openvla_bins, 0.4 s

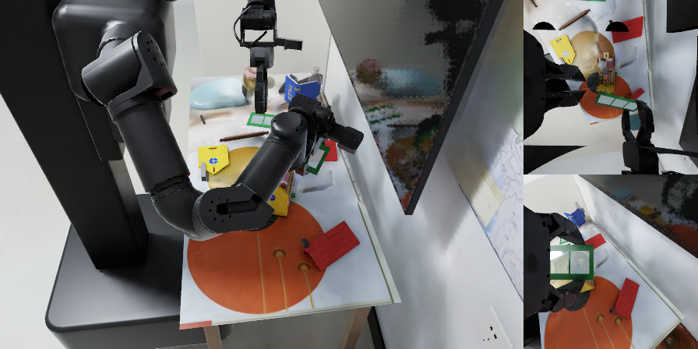R 143 -48 1126, 15 32 93, -48 85 -22, 90. L -2 -194 1177, -2 92 38, -18 37 -91, 23. Camera 1032, 0 -70 -71

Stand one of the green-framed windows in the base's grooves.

128 128 128 128 128 128 116 158 127 110 74 126 126 57
